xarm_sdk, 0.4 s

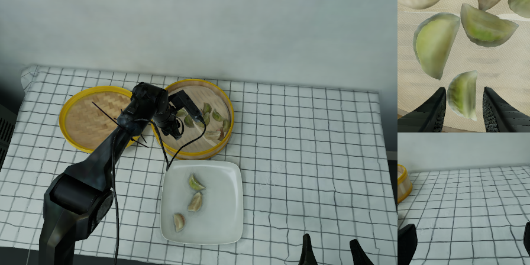R 180 -288 155, 96 1 -26, 0 -100 -6, 99. L 478 123 51, 14 -5 -99, -77 -64 -7, 31. Camera 169 0 773, 38 4 -93, 9 -100 -1
right.set_servo_cartesian([179.9, -288.5, 155.4, -168.1, -74.3, -11.6])
right.set_gripper_position(850)
left.set_servo_cartesian([478.0, 123.1, 51.2, -175.8, -7.3, -50.8])
left.set_gripper_position(269)

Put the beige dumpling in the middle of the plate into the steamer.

right.set_servo_cartesian([179.9, -288.5, 155.3, -168.2, -74.3, -11.5])
left.set_servo_cartesian([481.4, 124.9, 52.3, -175.5, -7.6, -50.3])
left.set_gripper_position(258)
